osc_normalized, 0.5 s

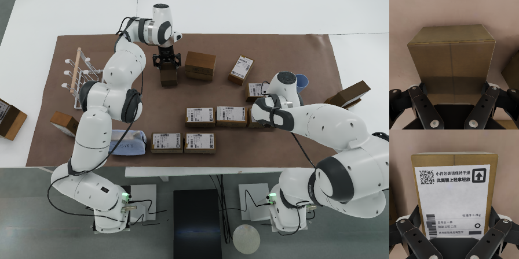R 362 -319 28, 0 0 -100, -100 3 0, 88. L 636 157 33, -31 0 -95, 2 -100 0, 79. Camera -140 10 1135, 37 1 -93, -1 -100 -1

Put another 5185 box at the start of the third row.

[0.022, 0.058, 0.251, 0.088, 0.017, 0.119, -1.00, -0.015, -0.008, 0.301, -0.156, -0.031, 0.034, 0.12]
